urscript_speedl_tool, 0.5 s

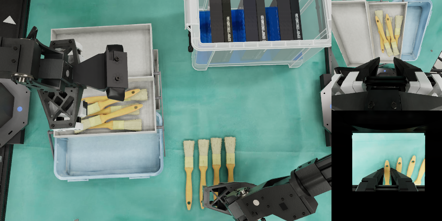R 140 782 -60, 1 100 1, -100 1 4, 13. L -177 581 139, 7 100 1, 6 0 -100, 35. Camera 799, -2 98 18, 100 2 0

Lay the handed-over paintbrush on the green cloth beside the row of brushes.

speedl(in_tool([-0.001, -0.001, 0.002, 0.00, 0.00, 0.00]), a=5) # right
rq_move(145) # right
speedl(in_tool([0.000, 0.000, 0.000, 0.00, 0.00, 0.00]), a=5) # left
rq_move(111) # left
